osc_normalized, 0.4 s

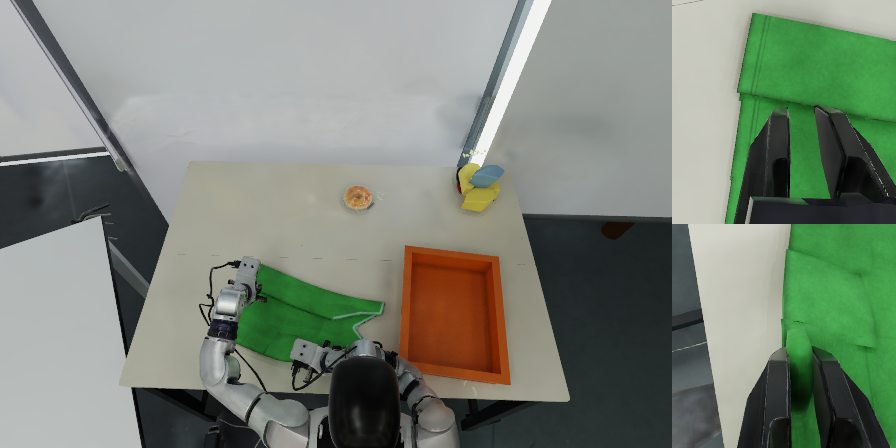R 187 151 67, 18 69 -70, 97 -24 2, 12. L 374 290 93, 56 -12 -82, -19 -98 1, 15. Camera -82 47 1122, 55 2 -84, 5 -100 0

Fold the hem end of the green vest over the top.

[-0.006, 0.006, 0.002, -0.003, 0.005, 0.001, 1.00, 0.000, 0.000, 0.000, 0.000, 0.000, 0.000, 0.67]
